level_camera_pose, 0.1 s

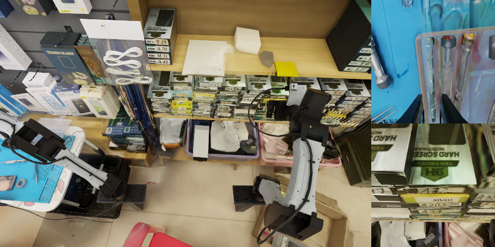R 361 619 458, 4 57 82, 100 -1 -4, 98. L -733 819 383, -18 98 -1, 13 4 99, 17. Camera 874, -1 86 52, 100 1 0
R590655364504557582600499496098 L317705346482598499513504599017

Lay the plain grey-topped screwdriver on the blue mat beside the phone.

L317703348479598503515500599016
